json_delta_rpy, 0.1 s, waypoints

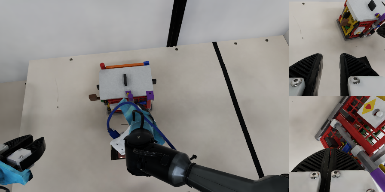R 337 -45 96, 63 -10 -77, 65 61 46, 0. L 253 231 199, 65 -44 -63, -36 -90 26, 23. Camera 119 -21 686, 41 -5 -91, -13 -99 0

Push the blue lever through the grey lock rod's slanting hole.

{"right": {"position": {"x": -29.6, "y": -36.3, "z": 7.4}, "rotation": {"roll": 3.6, "pitch": 5.0, "yaw": -9.1}}, "left": {"position": {"x": -0.3, "y": -0.3, "z": -0.3}, "rotation": {"roll": -0.1, "pitch": 0.1, "yaw": 0.3}}}
